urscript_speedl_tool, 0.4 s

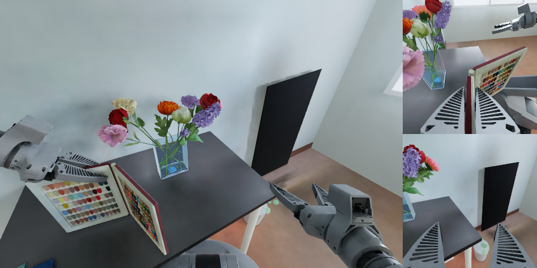R 281 405 332, 1 36 93, 100 2 -1, 119. L -286 350 333, 72 64 25, 33 0 -95, 22. Base. Camera 602, 0 54 84, 100 0 0

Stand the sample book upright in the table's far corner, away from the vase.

speedl(in_tool([0.000, 0.000, 0.000, 0.00, 0.00, 0.00]), a=5) # right
rq_move(2) # right
speedl(in_tool([-0.033, -0.031, -0.130, 0.34, 0.00, -0.30]), a=5) # left
rq_move(255) # left
set_base([0.000, 0.000, 0.000])
